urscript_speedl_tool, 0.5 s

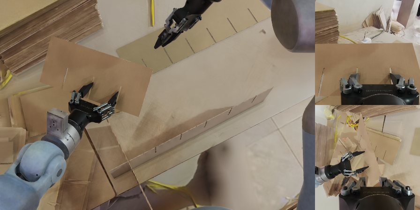R 9 958 466, -59 70 -39, 53 71 47, 31. L -142 1086 396, 38 51 77, 92 -10 -38, 74. Camera 1292, 0 95 31, 100 0 0

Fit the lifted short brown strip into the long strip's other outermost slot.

speedl(in_tool([0.002, 0.001, 0.025, 0.00, 0.01, 0.00]), a=5) # right
rq_move(175) # right
speedl(in_tool([-0.002, 0.071, -0.002, -0.48, 0.36, 0.32]), a=5) # left
rq_move(100) # left
